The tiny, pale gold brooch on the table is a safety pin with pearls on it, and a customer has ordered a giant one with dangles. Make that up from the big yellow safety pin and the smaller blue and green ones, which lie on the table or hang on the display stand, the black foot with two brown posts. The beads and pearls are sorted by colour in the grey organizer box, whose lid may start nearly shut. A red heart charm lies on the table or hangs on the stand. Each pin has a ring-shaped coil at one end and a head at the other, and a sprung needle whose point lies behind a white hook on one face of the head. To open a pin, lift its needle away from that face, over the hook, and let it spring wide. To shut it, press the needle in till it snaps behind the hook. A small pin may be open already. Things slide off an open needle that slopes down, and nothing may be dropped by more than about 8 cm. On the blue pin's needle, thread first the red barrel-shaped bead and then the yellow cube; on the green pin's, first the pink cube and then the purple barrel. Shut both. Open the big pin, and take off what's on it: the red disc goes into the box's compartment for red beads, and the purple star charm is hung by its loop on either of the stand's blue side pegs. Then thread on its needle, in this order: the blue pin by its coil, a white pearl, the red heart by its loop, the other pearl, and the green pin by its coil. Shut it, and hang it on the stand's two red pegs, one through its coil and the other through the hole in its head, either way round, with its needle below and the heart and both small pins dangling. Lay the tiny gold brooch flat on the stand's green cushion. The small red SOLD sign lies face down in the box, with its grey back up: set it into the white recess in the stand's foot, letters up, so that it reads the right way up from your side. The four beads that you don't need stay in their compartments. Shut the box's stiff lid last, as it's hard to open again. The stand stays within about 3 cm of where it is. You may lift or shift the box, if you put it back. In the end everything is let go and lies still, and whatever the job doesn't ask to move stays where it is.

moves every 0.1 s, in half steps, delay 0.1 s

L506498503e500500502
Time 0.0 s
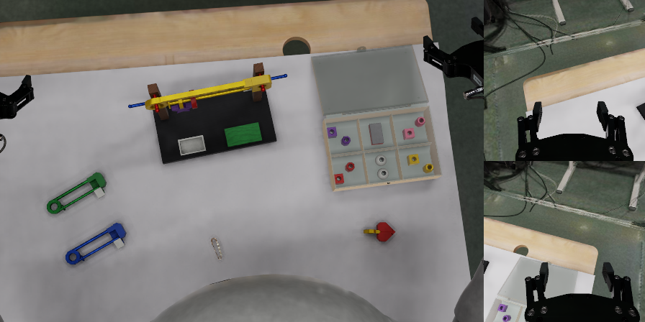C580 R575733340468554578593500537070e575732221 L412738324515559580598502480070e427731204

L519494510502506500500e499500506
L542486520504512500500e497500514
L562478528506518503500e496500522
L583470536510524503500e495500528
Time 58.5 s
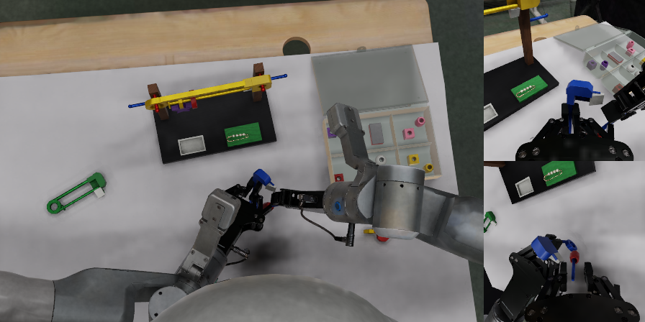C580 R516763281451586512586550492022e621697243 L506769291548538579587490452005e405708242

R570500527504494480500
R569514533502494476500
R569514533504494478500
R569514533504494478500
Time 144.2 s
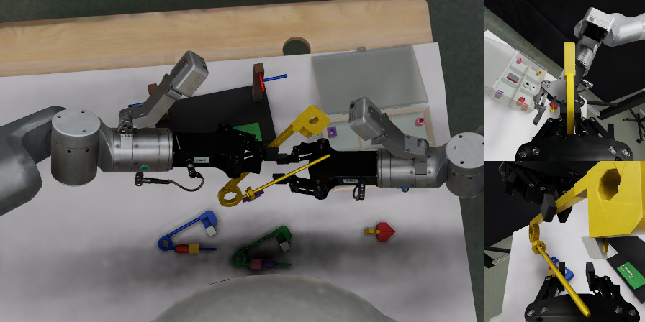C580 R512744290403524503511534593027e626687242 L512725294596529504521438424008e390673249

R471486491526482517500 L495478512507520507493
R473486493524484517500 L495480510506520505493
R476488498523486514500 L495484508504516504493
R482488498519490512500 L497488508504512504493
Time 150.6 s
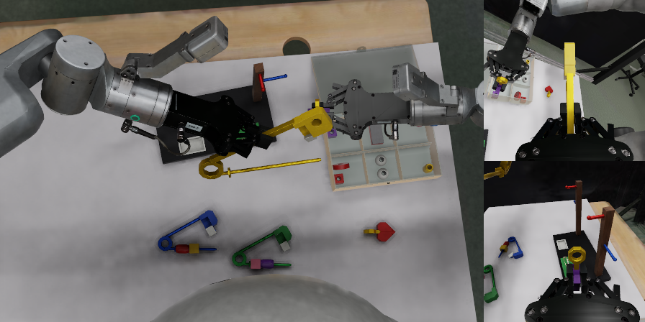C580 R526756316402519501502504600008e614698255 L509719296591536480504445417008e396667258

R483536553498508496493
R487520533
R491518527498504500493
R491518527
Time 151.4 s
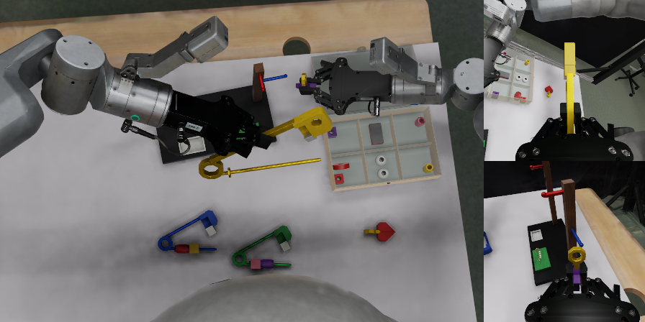C580 R523766329403523507509507599008e602703263 L509719296591536480504445417008e396667258

R493504513
R495504514500502500493
R495502514
R495504514
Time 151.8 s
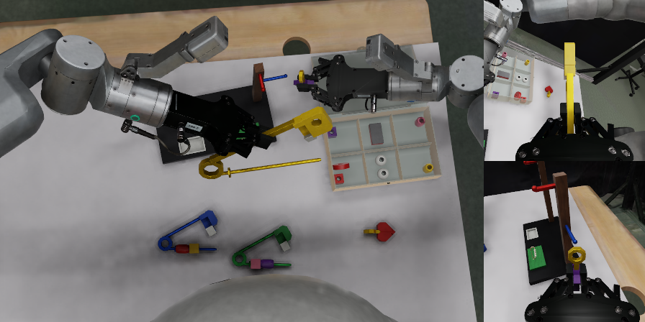C580 R522768331403524508510507599008e598704265 L509719296591536480504445417008e396667258

R495502510
R495496506e497494508
R498494504e503492506
hold
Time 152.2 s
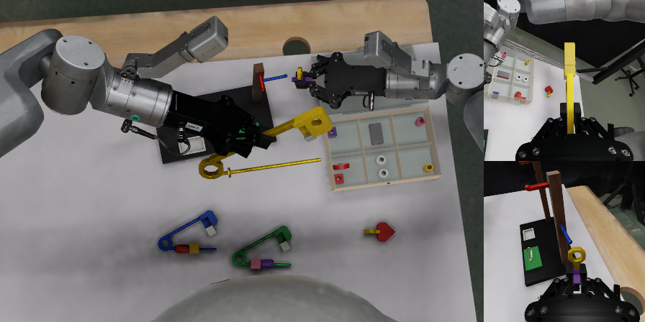C580 R522769332403523508510508599008e596704266 L509719296591536480504445417008e396667258

R500498504
R500496504
R498496502
R498496502
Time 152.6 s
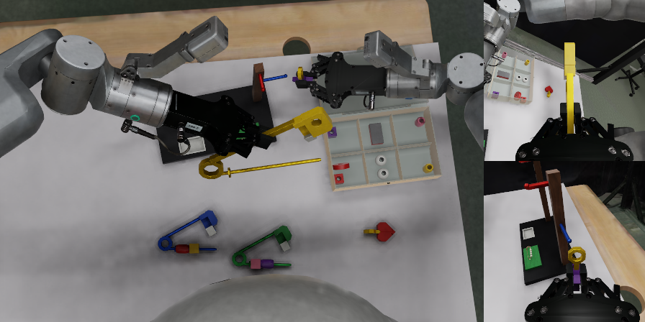C580 R522769333403524508510507599008e596704266 L509719296591536480504445417008e396667258

hold
hold
R498496502
R498496502
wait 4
R494500497500502498493
R488500497
R489502493498502496493
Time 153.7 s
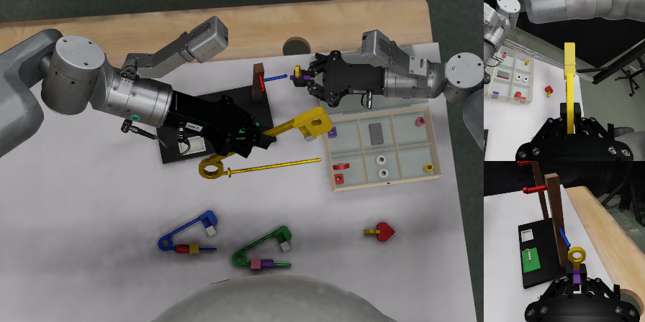C580 R521768333403524509511507599008e597703266 L509719296591536480504445417008e396667258

R491504493
R491502493
R488502495
R486502495
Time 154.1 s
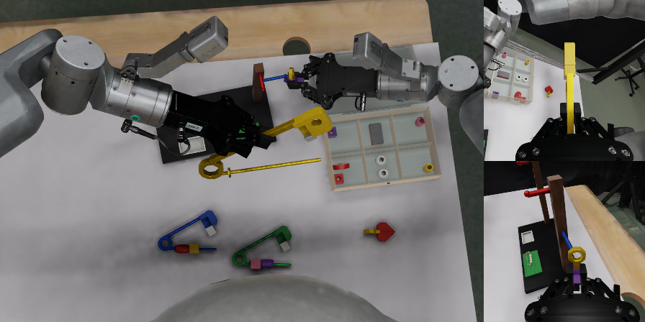C580 R518768332404525510512507599008e598703266 L509719296591536480504445417008e396667258

R486502495
R492504495
R492504497
R488504497
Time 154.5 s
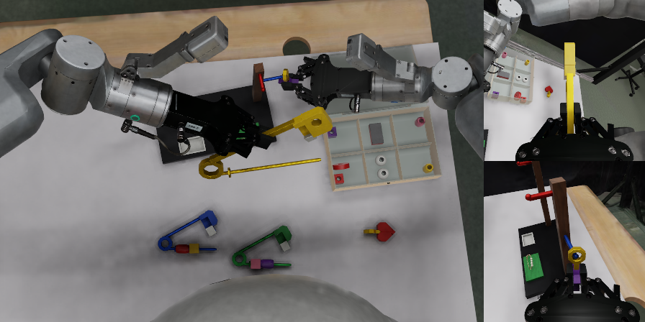C580 R516768331404525510512507599008e598703266 L509719296591536480504445417008e396667258

R488504495
R490504495
R488506495
R488506495
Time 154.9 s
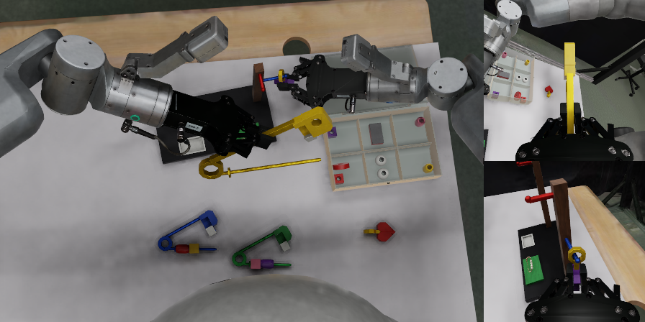C580 R514769331404525510512507599008e598703266 L509719296591536480504445417008e396667258

R494504495
R498504496
R500504496
R500504496
R500506498
R502506498
R502504496
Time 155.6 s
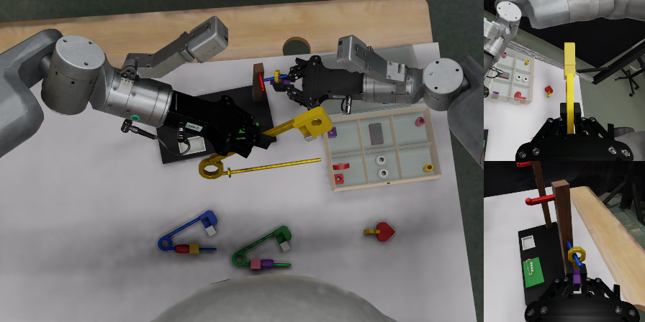C580 R513769331404525510512507599008e597703266 L509719296591536480504445417008e396667258

R500504496
R502504498
R502506498
R502506498
R500504496
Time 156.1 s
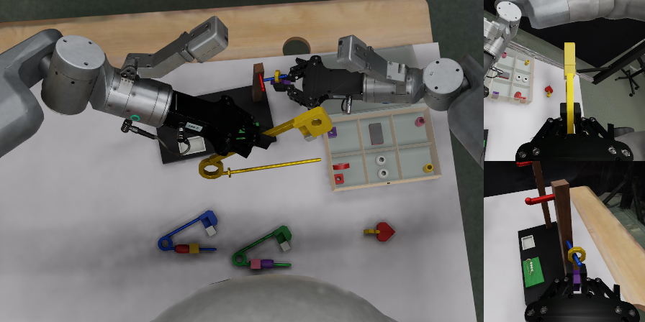C580 R513769331404525510512507599008e597703266 L509719296591536480504445417008e396667258

R500504496
R500504496
R502504498
R502504498
R502506498500502498514
R502504498500502498513
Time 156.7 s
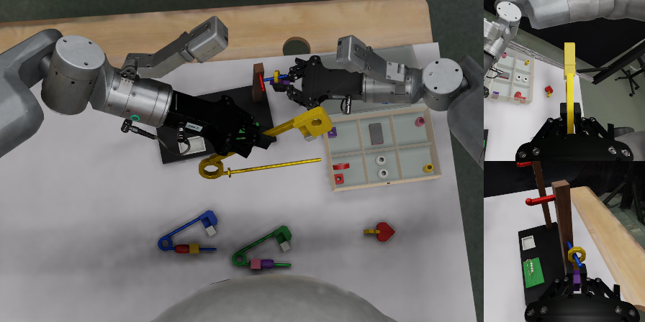C580 R513769331404525510512507599008e597703266 L509719296591536480504445417008e396667258

R502504496498500500511
R504506496
R502504498
hold
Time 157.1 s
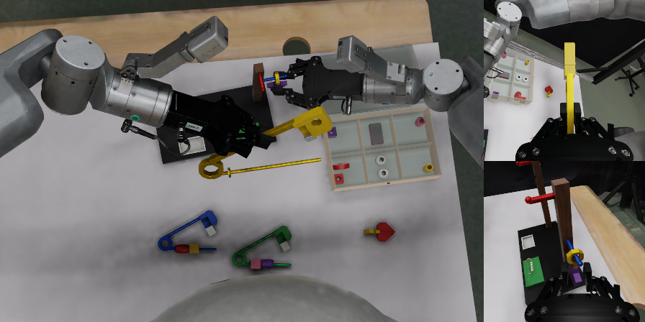C580 R513769331404525510512507599020e598703266 L509719296591536480504445417008e396667258

hold
R527492491500500498537 L486502501502500500493
R556482485500500498537 L470502501504500498493
R559486490500500498526 L470502501
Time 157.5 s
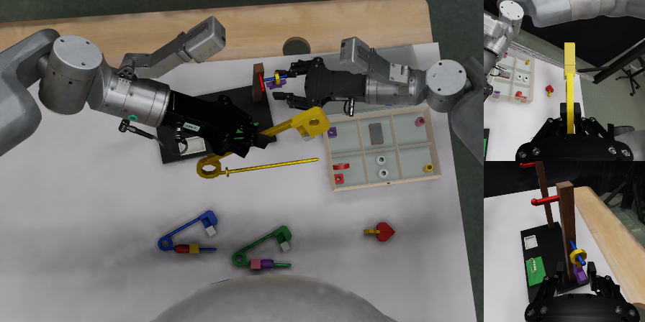C580 R516768330404525509511507599039e600702265 L508719297591536480503446416008e395667257

R539474474504498498507 L472504499502498498493
R525460454508494497500 L470502499502498496493
R529458449509494495500 L466504499
R510470441507490491500 L466506499502500498493
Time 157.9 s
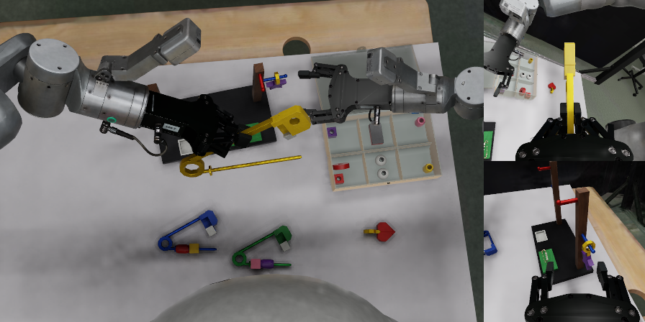C580 R523761323404527508509503600056e611696260 L502719297592535482503447415008e392666253

R492478435510486485500 L466506501504498498493
R484482436507486487500 L468504501502498498493
R475492443505486486500 L468504499502500496493
R464506442506484482500 L468506501
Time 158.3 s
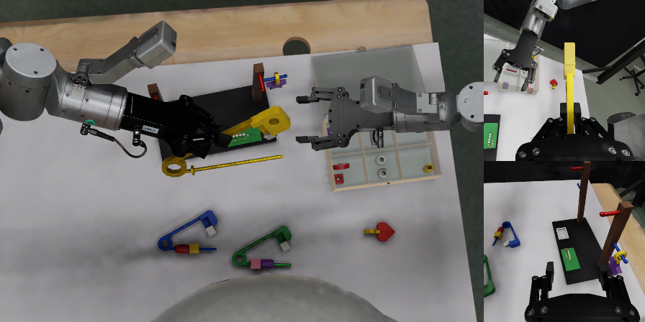C580 R521758311406535501500497600056e618690255 L495719297592534483502450414008e390666250

R457508445506484482500 L468508501502498498493
R457512449506484482500 L468506499
R453516449506484482500 L466506499502498498493
R449514449504484482500 L466504501502498496493
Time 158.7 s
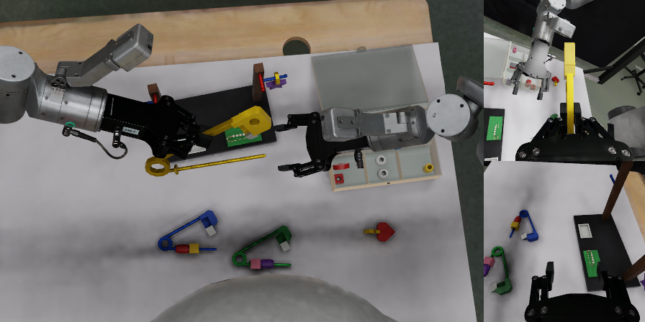C580 R513761300412548493489494599056e618688256 L489720297593533484502451413008e387667246

R449516451504484482500 L466506499502498496493
R446518454504484482500 L466506499
R446520452504484484500 L468506499502500498493
R446518452506484484500 L468506501504498498493
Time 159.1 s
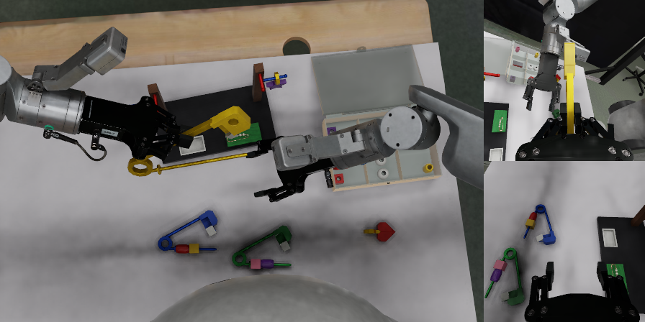C580 R503765290421559485477494597056e614689261 L483720297594531485501453412008e386667243

R446520452504484482500 L468506501502498498493
R446520454504484484500 L466506499502498498493
R446520454504484484500 L468506501502500498493
R446522452504484482500e441506544 L466506499502500496493
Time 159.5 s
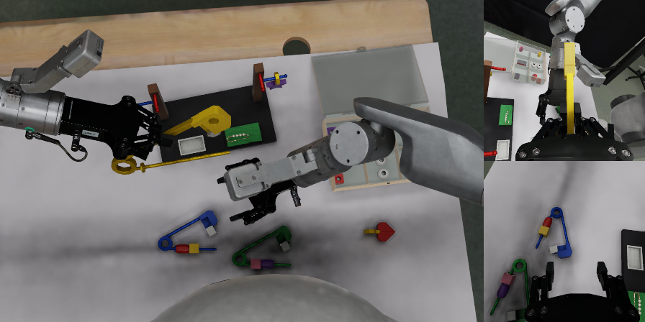C580 R493770281431569479466495594056e606692268 L476720297595530487501456410008e384667240

R448518457504484484500e440504542 L470506499
R469510473503490490500 L480506498
R476510480503492492500 L484504500500498500493
R478512480503492490500 L484504498
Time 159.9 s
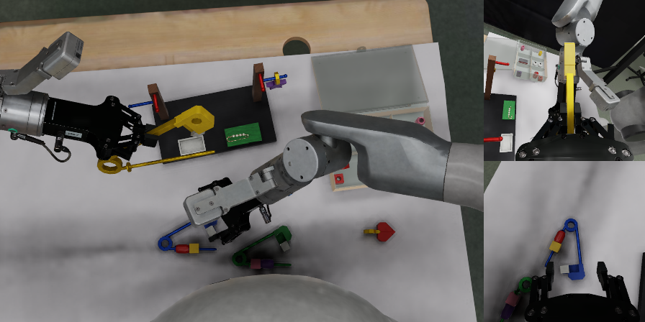C580 R485773274440576474458497591056e596693274 L472721297595528487501457410008e383667239

R474510479503492492500 L484504498502500498493
R481510484503494492500 L486504499
R485508486501496494500 L488506499
R489506491500496496500 L492504499
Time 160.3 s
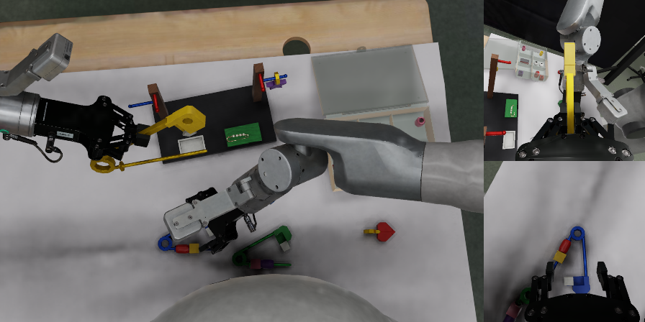C580 R481775270445579473454499589056e590695277 L469721297595528488501458409008e383667238

R491506493500496496500 L492504497
R493506493502496496500 L492504497
R493506493 L492504497
R493506493500498496500 L494504497500498498493
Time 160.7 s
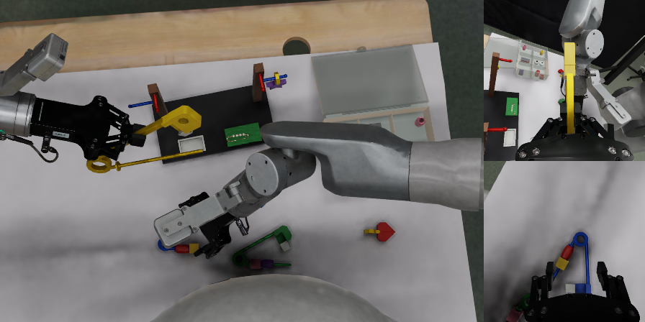C580 R479775268448580472452499587056e587695278 L468721297595528488501458409008e383667237

R492506495 L494504497
R496502496 L496502498
hold
hold
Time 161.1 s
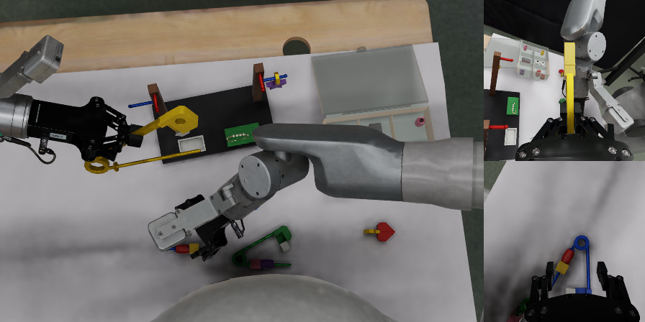C580 R478776268449581471451500587056e584696278 L467721297596527489501459409008e383667237

hold
R492518497505500492500
R484532494507500487500
R483524492505500490500
R487520493
R489522493
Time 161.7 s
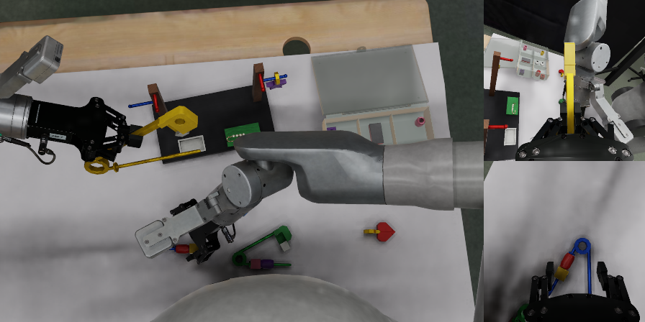C580 R475780267454585474451500587056e580697279 L467721297596527489501458409008e383667237

R489522491
R493514493
R494510497
R494512497
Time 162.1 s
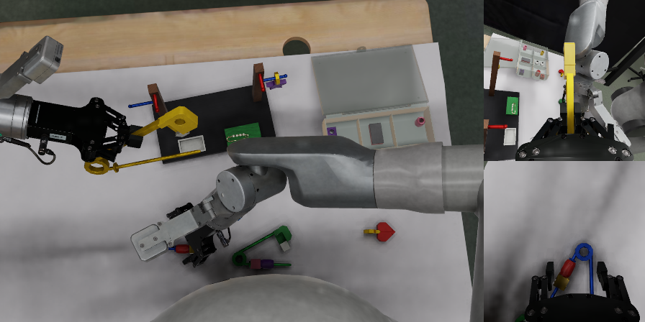C580 R474784266455585474452500587056e577699279 L467721297596527489501458409008e383667237

R494512495
R494512495
R492512495
R492512495
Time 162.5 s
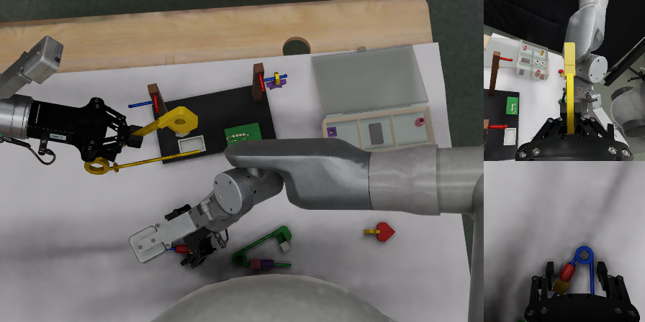C580 R473786265455585475452500587056e576700278 L467721297596527489501458409008e383667237

R496508496
hold
hold
hold
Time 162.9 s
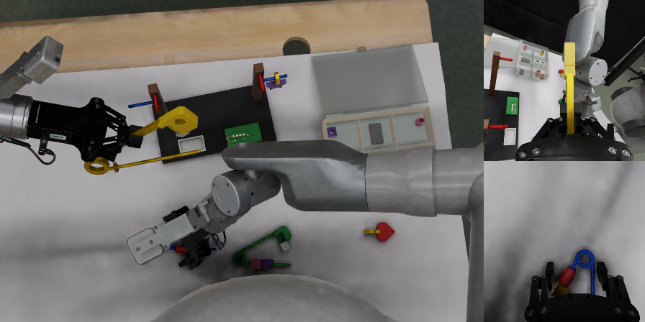C580 R472786265454585474451500587056e575700278 L467721297596527489501458409008e383667237

hold
R500502504500500498491
R497502508500500498490
R497502510500500498483
R499502510498500500488
R499502508498500500484
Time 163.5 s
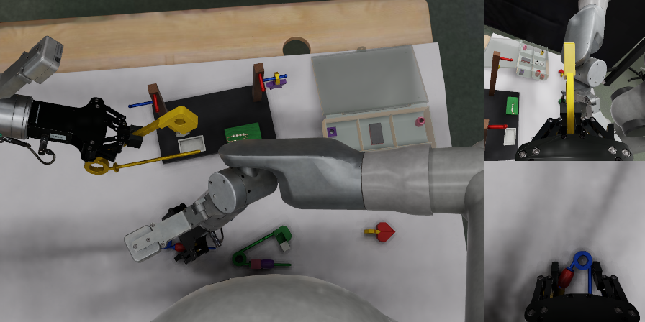C580 R471786266454585474451500587041e574700278 L467721297596527489501458409008e383667237

R499504510500500498488
R499504508500500498464
R501502506500500498467
R504502502500500498472
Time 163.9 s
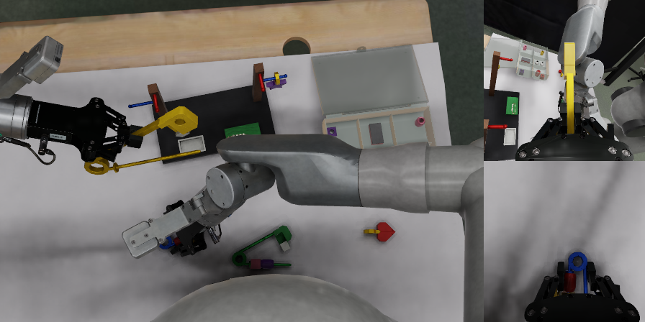C580 R470787267454585474451500587027e573700278 L467721297596527489501458409008e383667237

R504502500500500498475
R504502500500500500475
R504502502500500500475
R504502500
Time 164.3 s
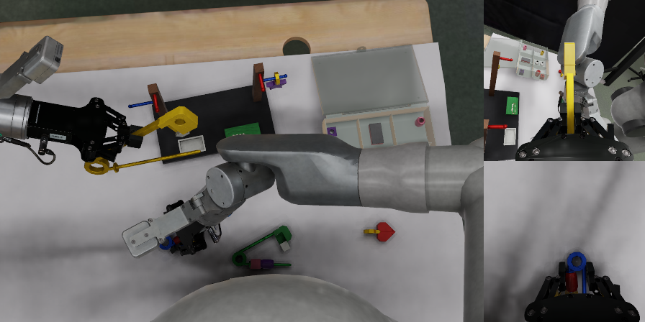C580 R470787267455585474451500587026e573700279 L467721297596527489501458409008e383667237

hold
R504502500
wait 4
R508472501500502502490 L510504501504500498493
R514442499500502504490 L518510502509500495493
R506436503499502506490 L518510500507500495493
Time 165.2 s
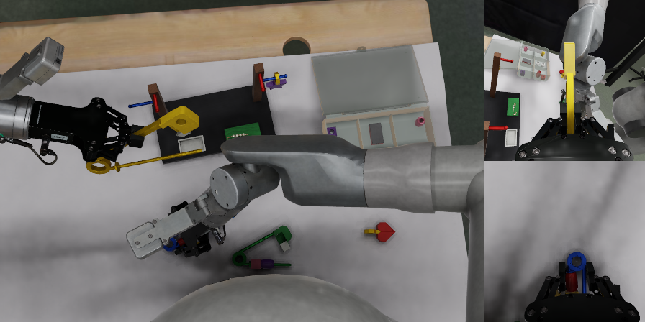C580 R472784266455585474451501587026e576700278 L468722297596526489501460408008e383668237

R524458498496506518490 L520508502507498495493
R551476489491510527490 L524508504509498493493
R555490489492512521490 L520506500507498493493
R553482495492512523490 L520508502507498493493
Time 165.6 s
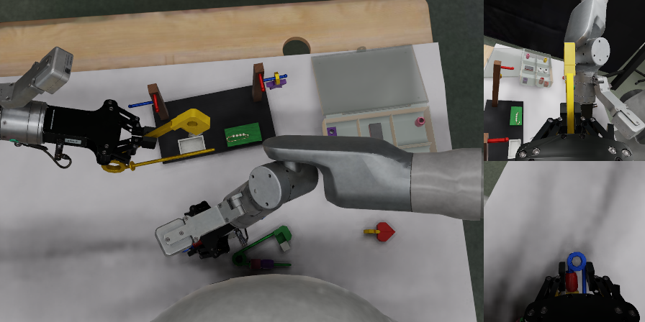C580 R480778265444578473456498590026e590697274 L472724297597522492500465406008e383670238

R554472499491514531490 L524508502511498493493
R544484504492512519490 L518508502507498495493
R537474510492512519490e553478471 L518508500507500495493
R538450518491512531490e560470464 L524508504511498493493
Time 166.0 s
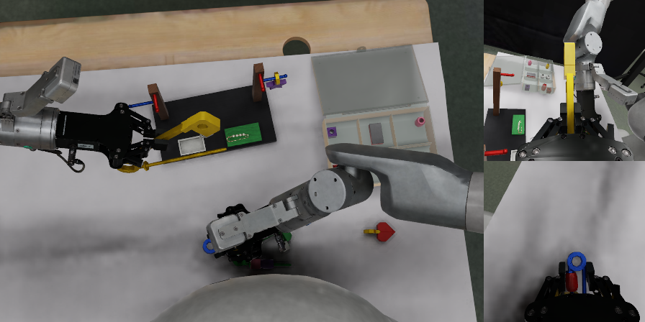C580 R489774265430566474463497593026e606695266 L475726297598518494500470405008e384672239

R538468520494510520490 L518506504507498495493
R532466521494512518490 L518508500507498495493
R530446525493514527490 L522508504509498493493
R532460525494512521490 L520508500507500495493
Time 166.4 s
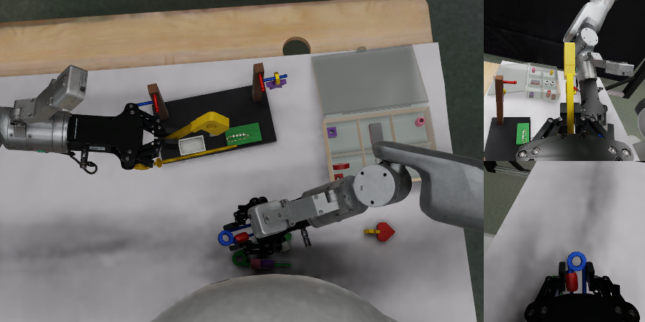C580 R497766268418552477471497596026e614691260 L479727298599514497500475403008e385674240

R529458527494510520490 L518508502507498495493
R529444533493512525490 L520508504509498495493
R527452535494512521490 L518510502509500495493
R527452533494512521490 L518508504509498495493
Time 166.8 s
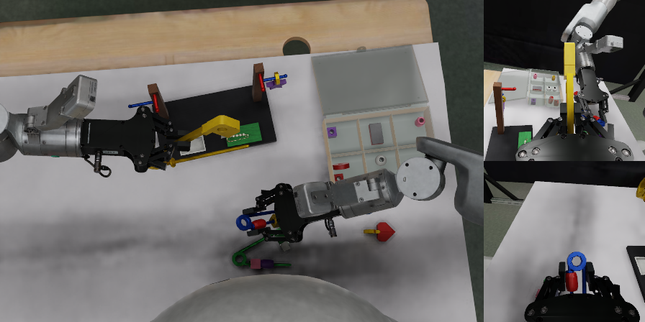C580 R503758273409537482480498598026e621688253 L483729298599510498500480402008e386677241

R529442535493512525490 L520510504509498495493
R529450533494512521490 L520508502507498495493
R527448535494512521490 L520508502507498493493
R528440537493512525490 L520508502509498493493
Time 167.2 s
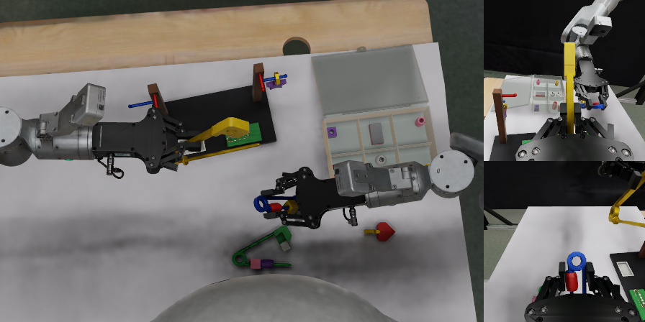C580 R509748278403521488488502599026e624685250 L486730298600506500501485401008e388679243

R527450535496512522490 L518508502509498495493
R524456539496510518490 L520508504509498495493
R522456542496510518490 L520508504507498495493
R518460544498508516490 L518508502507500495493
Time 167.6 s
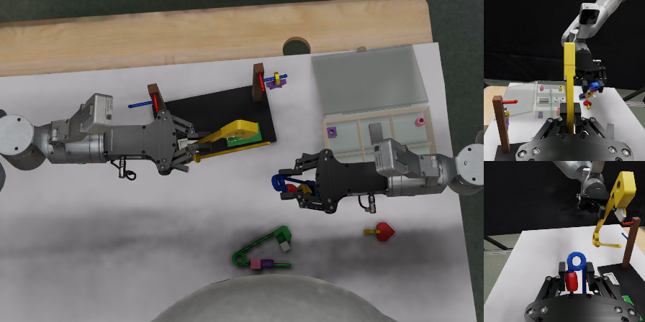C580 R515738285400506495495506600026e625684247 L490732298600501502502491400008e390682245

R511472529499506512490 L512504503504500496493
R501484530499502506490 L506502503
R497492530
R495490532
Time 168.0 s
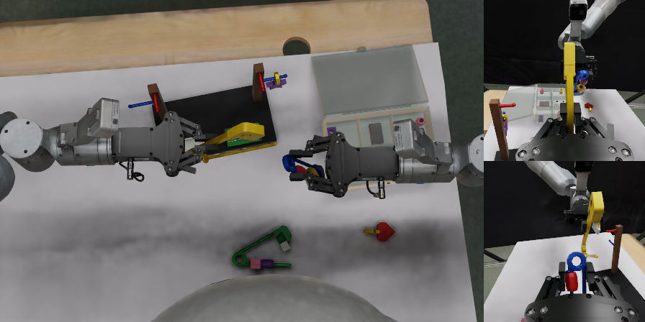C580 R517735291400501498498508600026e625684248 L492733298600499502502492400008e391684246

R495490526 L500498504
R496490522 L500498504
R496490520
R494490520
